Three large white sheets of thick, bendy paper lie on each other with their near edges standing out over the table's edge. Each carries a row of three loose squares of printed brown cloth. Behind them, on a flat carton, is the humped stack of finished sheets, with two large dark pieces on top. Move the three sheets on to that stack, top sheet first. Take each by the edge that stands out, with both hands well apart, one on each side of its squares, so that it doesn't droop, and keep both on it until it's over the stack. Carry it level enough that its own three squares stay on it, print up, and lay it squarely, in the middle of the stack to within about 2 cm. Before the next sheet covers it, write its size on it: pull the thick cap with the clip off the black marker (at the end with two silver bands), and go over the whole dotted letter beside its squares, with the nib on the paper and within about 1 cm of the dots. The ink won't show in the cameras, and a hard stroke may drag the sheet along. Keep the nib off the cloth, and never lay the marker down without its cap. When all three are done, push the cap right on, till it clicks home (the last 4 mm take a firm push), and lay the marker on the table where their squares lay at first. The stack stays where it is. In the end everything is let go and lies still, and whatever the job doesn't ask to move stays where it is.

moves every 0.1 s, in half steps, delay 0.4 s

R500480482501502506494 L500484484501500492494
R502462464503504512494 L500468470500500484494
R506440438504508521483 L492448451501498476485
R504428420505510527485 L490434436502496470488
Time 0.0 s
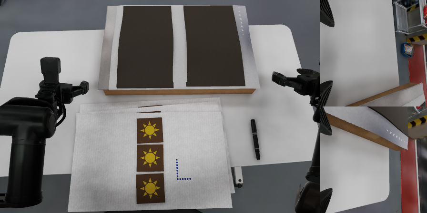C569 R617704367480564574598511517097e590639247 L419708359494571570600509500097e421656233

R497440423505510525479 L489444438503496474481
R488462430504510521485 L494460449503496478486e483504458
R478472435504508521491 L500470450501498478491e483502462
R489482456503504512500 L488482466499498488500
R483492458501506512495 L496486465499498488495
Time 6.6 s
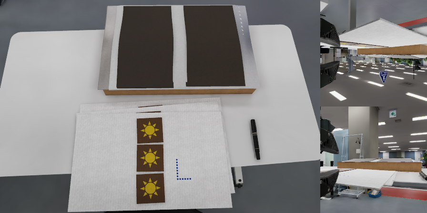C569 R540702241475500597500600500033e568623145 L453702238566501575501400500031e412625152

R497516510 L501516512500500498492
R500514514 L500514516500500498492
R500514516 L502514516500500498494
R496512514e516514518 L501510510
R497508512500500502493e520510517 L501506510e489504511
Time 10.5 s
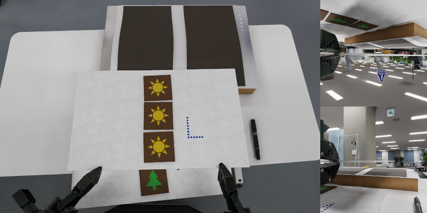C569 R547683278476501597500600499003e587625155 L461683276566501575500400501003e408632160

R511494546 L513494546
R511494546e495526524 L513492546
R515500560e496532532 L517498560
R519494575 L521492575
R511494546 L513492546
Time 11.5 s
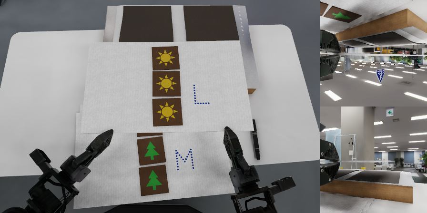C569 R553682305476501597500600499003e589639169 L467683302566501575500400500003e410648179

R515500560 L517498560
R517494575 L519492575
R510492548 L515492546
R511494546 L515492546
R515500558 L517498558
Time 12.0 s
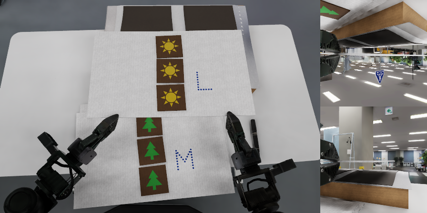C569 R557683318476501597500600499003e590644179 L471683316566501575500400501003e412653190

R517494573 L521492573
R510492548 L512492548
R510494548e489514537 L512494548
R515500560e488516551 L517500560
R520494571 L522494571
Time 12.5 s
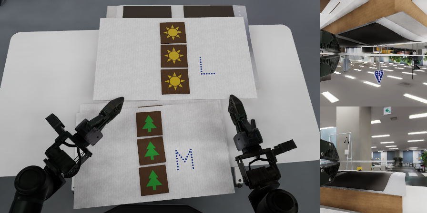C569 R561683333477501597500600499003e590649191 L474683331566501575500400501003e415657204

R513492546 L515492546e500496550
R508508535 L510506535498502500497e497494542
R506522535498500502498 L510522533
R508520535496502501498 L510520535498500500497
R507512529 L510514529
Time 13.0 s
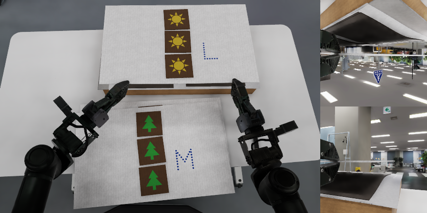C569 R564682347476500597501600500003e588652203 L478682344566500575500400500003e418658218

R504516517498500502498 L508514517496500500497
R501516508 L505514509
R500514504498500500498 L501514504e491494511
R500514504 L502514502496500500497e489494511
R498514504496500500498 L504514502
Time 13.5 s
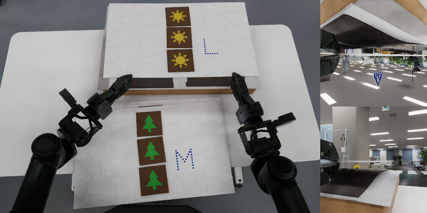C569 R566687354477503597500600497003e587653210 L479687352566502575500400503003e419657226

R500512502 L504514502
R500510502 L502512502498500500497
R500508502 L502506502
hold
hold
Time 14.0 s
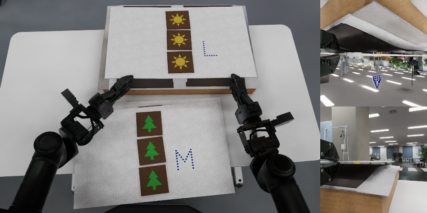C569 R566691355477505597501600495003e587653213 L479691353566504575500400506003e418656229

hold
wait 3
R500498500498500502514 L502498500500502498514
R500498500498500502508 L502498498500502498507
R500498498500500500506 L500500500500500500505
R502504498
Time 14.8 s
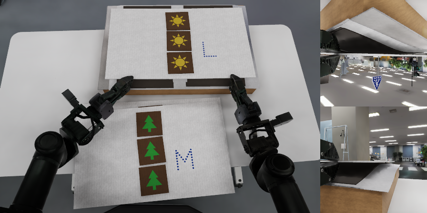C569 R566692355477506597501600494003e586653213 L479692353566505575501400506003e419656230

R502504498
hold
R517504490 L485502488
R533506480 L470506478
R545504461 L456506462
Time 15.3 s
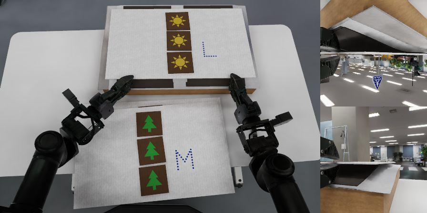C569 R565692355476505597500600494010e586653213 L480692353566505575500400506010e419656230

R547504447 L452504450
R533504458 L465504459
R520504466491508511500 L480498469500500500510
R512498467485516524500 L489488472500500500510
R511498461484520528506 L492494481500500500507
R511502459482520528506 L497498494
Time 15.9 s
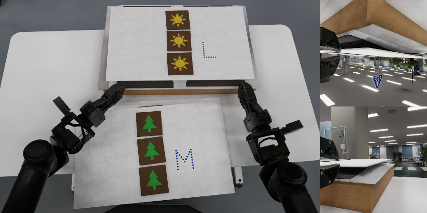C569 R574693347477506597500600494010e590651207 L472693345566505575500400507010e413656223

R513500459482520528508
R513498459484520528506
R513500459484520528507
R511502459482520528505
R511502461482520528506
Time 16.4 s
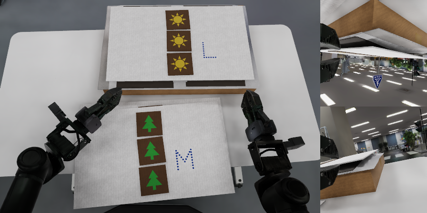C569 R578693339489516598477596482015e587651195 L470692341566504575499400507019e411656218

R511500463484520528505
R511500463484520528506
R511502461484520528505
R509502463484520528506e491494477
R511504463482520528500e500492482
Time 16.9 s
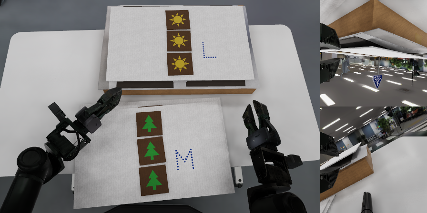C569 R581695329501531595450583474023e579652183 L470692341566504575499400507019e411656218

R504502464483516526500
R506502465485518526500
R509504463484520528500
R508504465482520528500e504498499
R508502465482522528505e512500503
